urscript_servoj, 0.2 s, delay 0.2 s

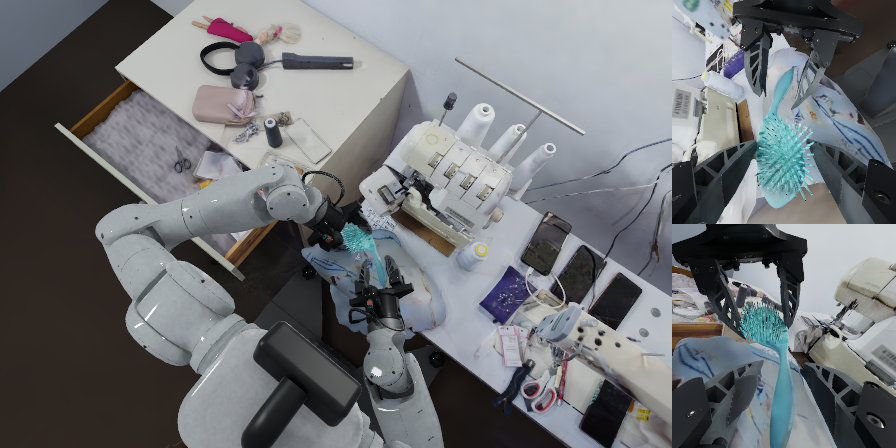R joints -102 -49 44 -130 -5 23 -8, 316 34 97, 71 62 -33, 70 -59 40, 49. L joints 88 -33 -74 -126 12 7 -65, 331 107 108, 23 -59 -78, -83 30 -48, 59. Camera 94 -16 1044, 24 19 -95, 62 -78 0
servoj([-1.7884, -0.8597, 0.7696, -2.2739, -0.0799, 0.3984, -0.1335]) # right
rq_move(96) # right
servoj([1.5419, -0.5809, -1.2918, -2.2018, 0.2076, 0.1186, -1.1360]) # left
rq_move(64) # left

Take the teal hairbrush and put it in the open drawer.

servoj([-1.8304, -0.8155, 0.7823, -2.3499, -0.0665, 0.4194, -0.1524]) # right
rq_move(92) # right
rq_move(198) # left
